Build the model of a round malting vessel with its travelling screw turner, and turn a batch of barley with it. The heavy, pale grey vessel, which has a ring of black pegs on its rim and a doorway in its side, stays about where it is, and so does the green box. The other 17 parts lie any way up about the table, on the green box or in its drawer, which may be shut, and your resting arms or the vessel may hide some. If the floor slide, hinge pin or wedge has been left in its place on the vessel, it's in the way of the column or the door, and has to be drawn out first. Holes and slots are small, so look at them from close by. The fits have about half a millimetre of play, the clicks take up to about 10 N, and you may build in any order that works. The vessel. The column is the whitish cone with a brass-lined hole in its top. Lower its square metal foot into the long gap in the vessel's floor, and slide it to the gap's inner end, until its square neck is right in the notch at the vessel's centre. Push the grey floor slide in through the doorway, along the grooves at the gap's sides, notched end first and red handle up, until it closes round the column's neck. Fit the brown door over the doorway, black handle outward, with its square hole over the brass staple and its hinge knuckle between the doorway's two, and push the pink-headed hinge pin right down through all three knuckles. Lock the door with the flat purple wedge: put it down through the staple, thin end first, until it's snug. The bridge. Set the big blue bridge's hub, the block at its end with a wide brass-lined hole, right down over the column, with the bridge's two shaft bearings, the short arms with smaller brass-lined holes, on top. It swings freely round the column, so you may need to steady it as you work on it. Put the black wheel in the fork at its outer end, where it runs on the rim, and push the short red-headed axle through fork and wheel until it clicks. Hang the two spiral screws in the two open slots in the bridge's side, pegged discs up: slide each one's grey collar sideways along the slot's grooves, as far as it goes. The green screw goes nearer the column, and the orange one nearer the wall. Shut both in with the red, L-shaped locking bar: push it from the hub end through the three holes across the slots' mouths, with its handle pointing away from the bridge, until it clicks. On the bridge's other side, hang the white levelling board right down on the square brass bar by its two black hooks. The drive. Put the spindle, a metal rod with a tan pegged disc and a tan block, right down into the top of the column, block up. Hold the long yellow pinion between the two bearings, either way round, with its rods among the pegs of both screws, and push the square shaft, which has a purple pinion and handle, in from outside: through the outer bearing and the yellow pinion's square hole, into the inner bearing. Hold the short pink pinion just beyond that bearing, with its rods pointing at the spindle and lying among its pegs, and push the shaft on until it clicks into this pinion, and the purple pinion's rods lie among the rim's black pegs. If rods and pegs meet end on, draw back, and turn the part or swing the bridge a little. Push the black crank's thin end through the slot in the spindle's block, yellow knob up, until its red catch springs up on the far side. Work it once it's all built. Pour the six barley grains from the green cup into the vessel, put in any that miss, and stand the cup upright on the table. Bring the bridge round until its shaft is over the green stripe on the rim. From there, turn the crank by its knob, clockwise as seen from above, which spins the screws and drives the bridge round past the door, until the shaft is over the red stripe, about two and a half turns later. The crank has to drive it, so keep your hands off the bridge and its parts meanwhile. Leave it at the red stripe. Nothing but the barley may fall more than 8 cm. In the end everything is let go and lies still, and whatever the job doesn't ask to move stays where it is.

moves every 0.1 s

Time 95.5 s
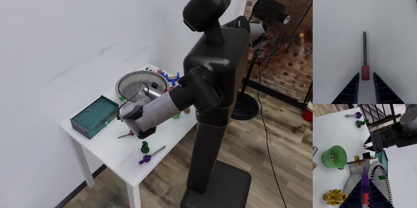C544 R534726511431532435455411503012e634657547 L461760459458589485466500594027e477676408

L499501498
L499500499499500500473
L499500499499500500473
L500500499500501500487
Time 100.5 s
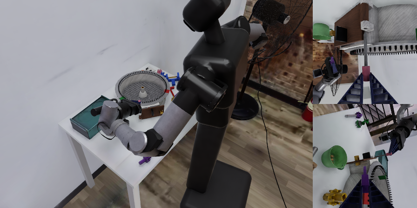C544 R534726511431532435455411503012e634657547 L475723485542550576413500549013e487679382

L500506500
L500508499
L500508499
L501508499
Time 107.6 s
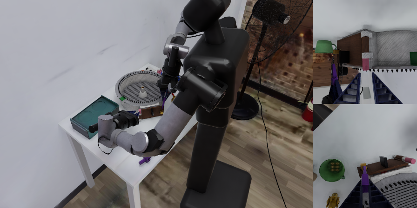C544 R508726490486596475402483488012e544645563 L471736478542548577413499548022e489683386

R494500496516492493490
R493500497515492493490
R494500497515492492490
R495505498510495496490
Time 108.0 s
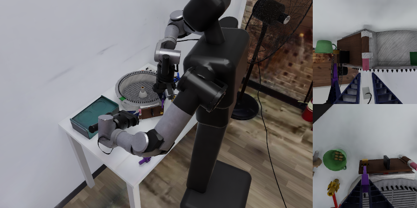C544 R507726489498600493403497476012e529642550 L471736478542548577413499548022e489683386

R497509499504498499490
R500510501
R500508500
R501507499501500499490
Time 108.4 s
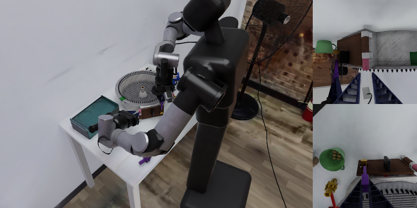C544 R506729489499600497403499474012e527643547 L471736478542548577413499548022e489683386

R501507499
R501507499501499499490
R501507499
R501505499
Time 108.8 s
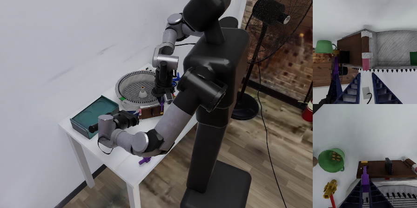C544 R506731489500600498404500473012e526644546 L471736478542548577413499548022e489683386

R501503499
hold
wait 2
R499502500503500495490
R497503501505500491490
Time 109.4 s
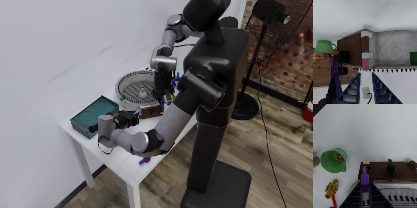C544 R506733489506600501404506473012e525645543 L471736478542548577413499548022e489683386

R493502502505500490490
R493501502505500490490
R495501501503501495490
R497501500
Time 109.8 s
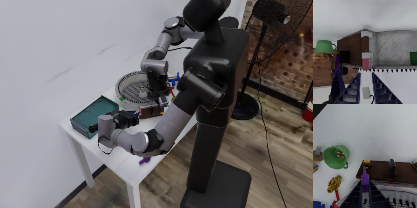C544 R504734489516599506405517473012e521646537 L471736478542548577413499548022e489683386

R499502500
R500502500
R500502499
R499502499
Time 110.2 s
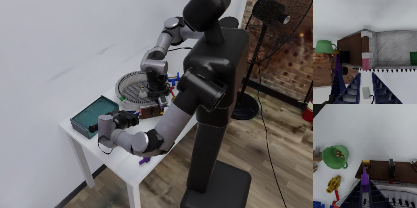C544 R504734489516599506405517474012e521646537 L471736478542548577413499548022e489683386

R498502499
R498502499
R498502499
R498502499
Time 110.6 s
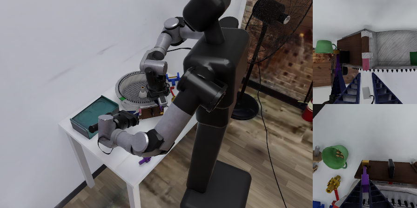C544 R503734489516598506405517474012e521646537 L471736478542548577413499548022e489683386

R499503500499500502490
R501502500499500503490
R502501501499500505490
R502501501499500505490
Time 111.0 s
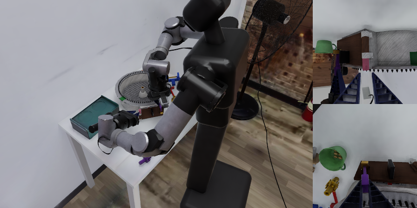C544 R504735489512599505404513474012e522646539 L471736478542548577413499548022e489683386

R503502501498499506490
R504502501498500507490
R504502501497500507490
R504501501497499507490
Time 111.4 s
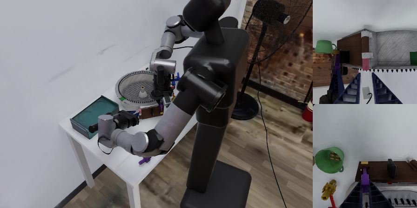C544 R505736490502600502404502473012e525646543 L471736478542548577413499548022e489683386

R503501501499500504490
hold
hold
hold
R501505501
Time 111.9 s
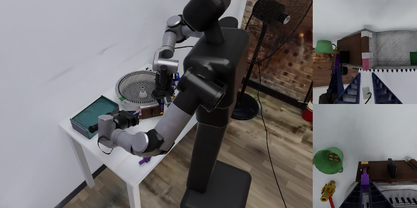C544 R505736490499600502404500473012e526647544 L471736478542548577413499548022e489683386

R501510501
R501512500
R501512501
R501508501
